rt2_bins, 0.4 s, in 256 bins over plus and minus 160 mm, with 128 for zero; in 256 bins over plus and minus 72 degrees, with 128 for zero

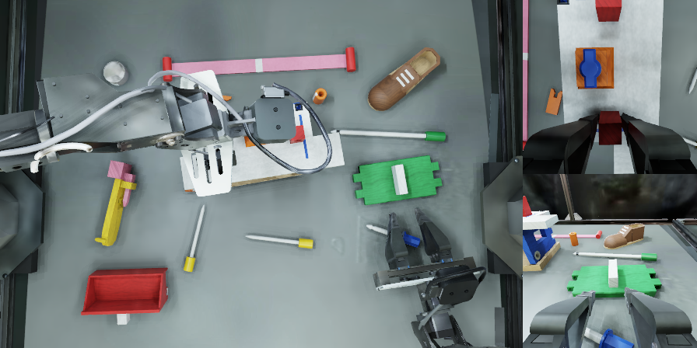R 0 -239 36, 95 16 -26, 16 -99 -4, 32. L 107 58 116, 1 -18 -98, -99 -14 1, 20. Camera 24 -4 714, 7 0 -100, 0 -100 -1

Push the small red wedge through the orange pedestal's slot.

0 126 129 129 128 129 128 122 128 128 128 128 128 128 255
